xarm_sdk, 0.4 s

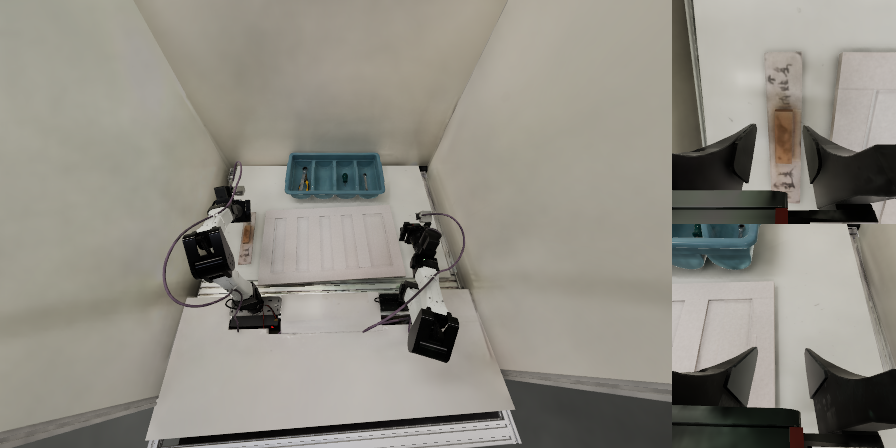R 287 -348 137, 95 -2 -32, -2 -100 -1, 56. L 384 408 92, 57 9 -81, 6 -100 -7, 56. Camera -181 -1 968, 51 -3 -86, -3 -100 1
right.set_servo_cartesian([286.5, -347.8, 137.2, -178.8, -71.0, -2.2])
right.set_gripper_position(556)
left.set_servo_cartesian([383.8, 408.1, 92.3, -175.1, -35.2, 0.5])
left.set_gripper_position(561)

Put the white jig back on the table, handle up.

right.set_servo_cartesian([286.8, -347.6, 137.1, -178.8, -71.0, -2.3])
right.set_gripper_position(572)
left.set_servo_cartesian([340.8, 409.0, 149.0, -173.8, -38.8, -0.1])
left.set_gripper_position(558)
